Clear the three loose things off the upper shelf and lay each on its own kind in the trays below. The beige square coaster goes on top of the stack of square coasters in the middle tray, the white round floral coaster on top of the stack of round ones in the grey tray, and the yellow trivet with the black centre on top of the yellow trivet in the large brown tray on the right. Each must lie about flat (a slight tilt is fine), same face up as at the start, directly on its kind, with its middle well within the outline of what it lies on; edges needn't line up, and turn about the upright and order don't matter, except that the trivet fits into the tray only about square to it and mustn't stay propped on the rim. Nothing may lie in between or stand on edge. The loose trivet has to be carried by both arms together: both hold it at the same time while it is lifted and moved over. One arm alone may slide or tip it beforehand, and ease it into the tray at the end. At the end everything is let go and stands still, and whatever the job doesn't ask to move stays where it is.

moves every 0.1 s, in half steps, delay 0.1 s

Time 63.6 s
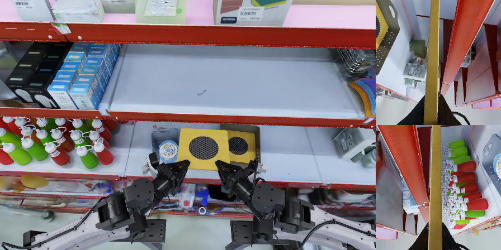C557 R525666322441515579499598481007 L503666323569514571501402518007

R533562555480504499494 L537568554478502503494
R533562553480502499494 L539566552480502501494
R538564548480502499494 L546568550480504501494
R542562546480500499494 L548568548478504499494
R538558540482500499494 L546562542480504499494
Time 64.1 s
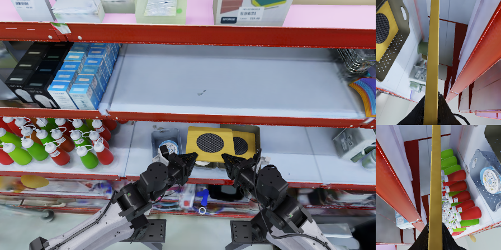C557 R532672332444522580498596472007 L510672333569521569502404527007

R544556536480498499494 L552560538480504499494
R554550533482500501494 L558554531482504501494
R549544528484498503494 L557548527484506501494
R553542523486498505494 L559546527484506503494
R559542521486500505494 L561552525482506503494
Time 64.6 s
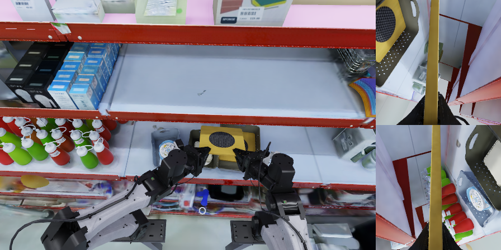C557 R546680341448532579497592461007 L524680343570529565503407538007

R555538517486498505494 L559548521484506505494
R557538519486498505494 L563548523484506503494
R557532519488498503494 L561544521484506503494
R555526517490498502494 L561538521486506501494
R534514508494498502494 L541526510490506500494
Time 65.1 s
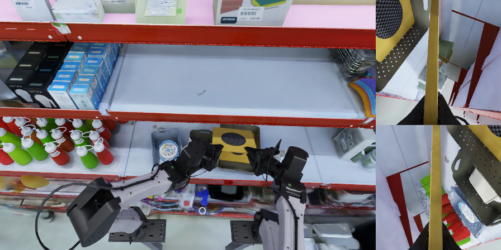C557 R558687346449537577494588454007 L536687348571535561506411545007

R528512503494498502494 L532526506490506500494
R526514501492500502494 L530522503492506500494
R528514503492500502494 L532524504490506500494
R522516501492500502494 L528528503490506500494
R518518497492500504494 L524526497490506500494
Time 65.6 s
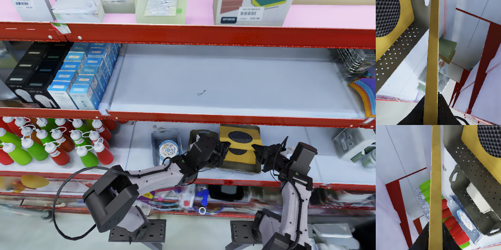C557 R565690350450540577494587451007 L543690353572537559506413548007

R516516495492500504494 L520524497490506500494
R514514495492500504494 L518524495490506500494
R514514495492500502494 L518522495490506500494
R514514493490500504494 L518524495490506500494
R510514492490500504494 L516524495490506500494
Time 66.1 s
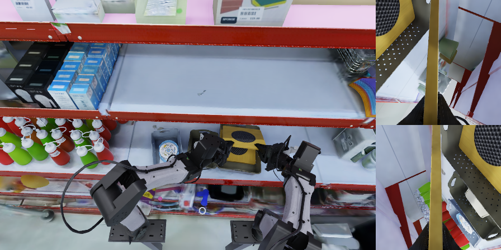C557 R569691352450540576493586450007 L547691354572538558507413549007

R506514490492500504494 L510522492492506500494
R499512488492500504494 L506522490492504500494
R497512486492500504494 L503520488492504500494
R497512486492500504494 L503520488492504500494
R499512486492500504494 L503520488492506500494
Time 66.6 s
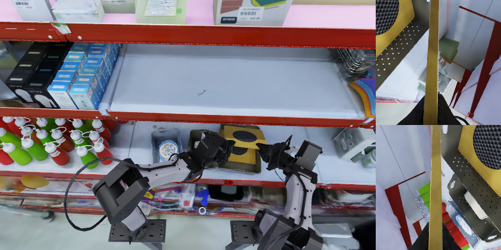C557 R570691352450541576493586450007 L548691355572539557507413550007

R497510488492500504494 L503520488492506500494
R496508490494498504494 L502518492494504502494
R494506492496498504494 L498514494
R494504494496498504494 L498512496
R494504496 L496512496
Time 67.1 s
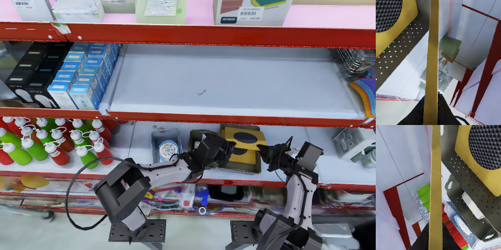C557 R570692351451542576493585448007 L548692354573539556507414551007

R494502496 L498512494
R496500498 L498510494
L498510496
L496508496
L498508496
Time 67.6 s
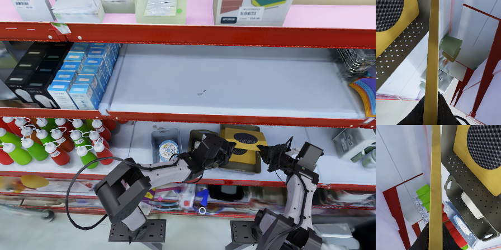C557 R570693351451543576493585447007 L548693353573540555507415552007

L498508496
L498508496
L498506496
L498506496
L498504498
L498504498
L498504498
L500504498
L498504498
L500504498
R498516508 L498522508
R499536518 L499542516
R499554526498500502494 L501558524498502502494
R501564530 L503568528
R504556534 L506560532498504502494
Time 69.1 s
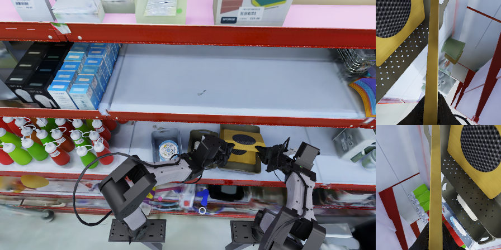C557 R570700353449544573493583445007 L548700356573542554508416554007

R504548536502506500494 L506552534
R504538536502506500494 L506542534500504500494
R506530536502506500494 L508534534500502500494
R507518528 L509522526
R509512528502506500494 L511516525500502502494
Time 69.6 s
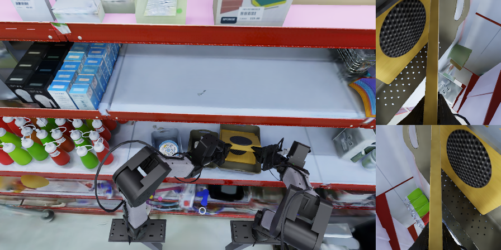C557 R569709358448546572492581442007 L548709361573543553508418557007

R509506528500506498494 L513512527498504502494
R509506530500508498494 L513512527
R509500526500506498494 L511506523
R509498526502506498494 L511502523500502502494
R511498527500506498494 L513502525498502502494
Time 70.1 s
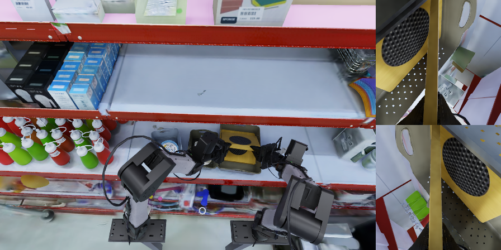C557 R570711360448548571492580440007 L548711363573545551508419558007

R511500529 L513504527
R511500529500506498494 L513504527498502502494
R509500524 L511504521
R509500518 L511504516
R509500512500506498494 L510504510
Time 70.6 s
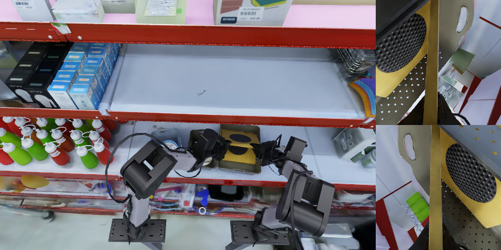C557 R570712363448548571491579440007 L549712366573545551509419559007

R509500512500506498494 L510504510
R509498512500506498494 L510504510
R506500510 L508504508
R504500508 L506504506
R504500508 L506504506
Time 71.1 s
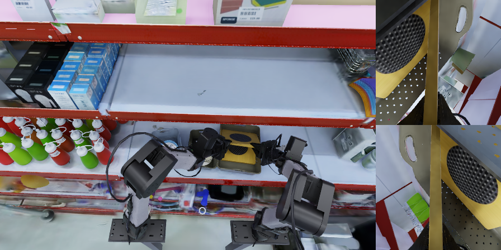C557 R571712364449548571491579440007 L549712367574545550509420559007

R504500506 L502504506
R504500504 L502504504
R504500504 L500504502
R504500502 L500504502
L500504502
L500504502498496502526
L500504502498496502526
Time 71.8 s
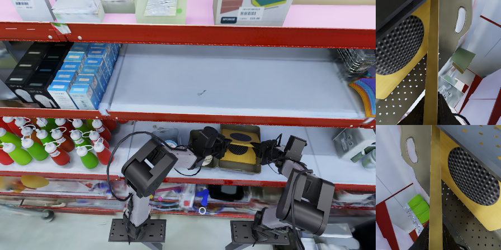C557 R571711365449548571489579439007 L549712368574545549511419558013

L502502502496494498518
R506502500504498494494 L502488504496492492500
R506502500504498492494 L502488504496492492500
R506502500504498492494 L502488504496492492500
R506502500504498494494 L502488504496492492500
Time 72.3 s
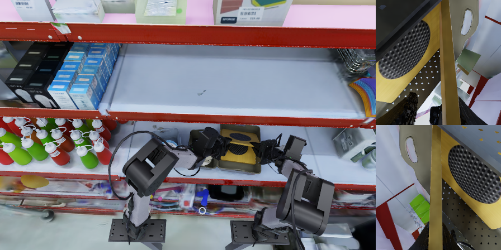C557 R570711365449548571488578439007 L549714367573548549513420558031

R506502500504500494494 L502488504498494494500
R504502500502500496514 L482472491500496494500
R502502500502500496506 L459454478
L457454476
R502508500495512488504 L444440469506498502500
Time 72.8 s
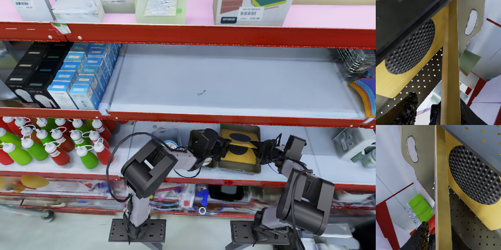C557 R570711365449548571490579440013 L547712364573548549511422561031

R502514500489524481500 L438440465508498508500
R504512498489524482500 L445462471506498510500
R506520494483532483500 L438466467509498520500
R512532491477540481500 L432476463509498530500
R507540488473544477507 L418478452512496541500
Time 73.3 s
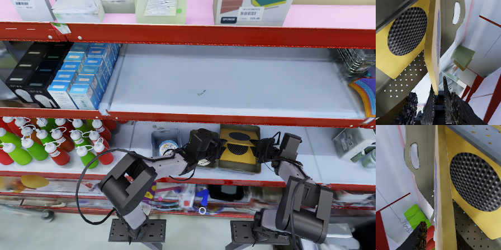C557 R569711366462556574495578438019 L539703358570551550515421559031

R509544482469548473507 L413474448514496549500
R517550477465550474509 L413484442515496555500
R523556475463550474506 L409494442513494561500
R527554475463548476509 L405492448515492563500
R529546481465546476506 L406480452517492563500
